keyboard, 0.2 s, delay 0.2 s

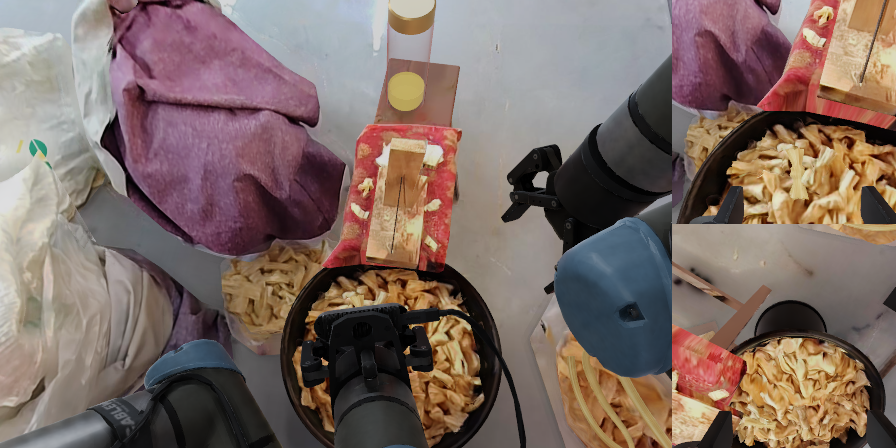R 176 522 212, -24 97 -9, 35 0 -94, 87. L -15 617 156, -7 77 64, 99 0 11, 78. Camera 1058, -7 90 44, 100 8 0

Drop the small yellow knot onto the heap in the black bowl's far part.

L> r3 s1 z9
